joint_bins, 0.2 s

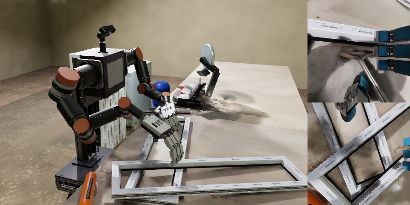R joints 148 -68 42 78 1 -65 -129, 593 -498 168, -29 8 -95, -65 72 25, 141, tips -101 -33 150, -163 -199 128, -134 -218 125, -104 -235 124. L joints -112 -105 -77 54 -72 -46 -59, 502 31 19, 38 29 -88, 74 -66 10, 28, tips -99 67 134, -95 109 132, -67 121 128, -39 133 121. Camera 990 -1678 863, -32 88 -34, 94 34 0

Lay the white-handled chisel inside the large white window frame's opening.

128 128 128 128 128 128 128 254 128 128 128 128 128 128 128 128 128 128 128 128 126 130 132 139 135 126 112 55 128 128 128 128 128 128 128 128 128 128 128 128
